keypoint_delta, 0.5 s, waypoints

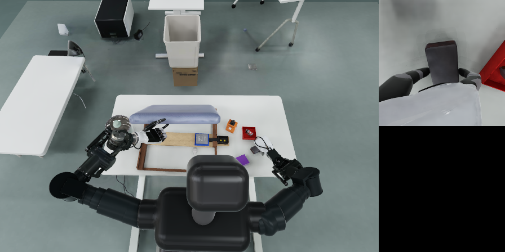R 410 1215 547, 15 99 4, -33 2 94, 42, tips 9 149 166, 7 206 172, -6 152 121, -27 157 118, -48 161 114. L -128 867 530, 64 -25 73, 17 97 19, 61, tips 38 115 191, 41 188 195, 43 128 145, 61 132 143, 79 133 137. Camera 1241, -1 86 50, 100 1 0

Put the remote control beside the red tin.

R499504499506501479490501522t500496502i501509499l500500500 L500500500501505500499496499t500500500i500500500
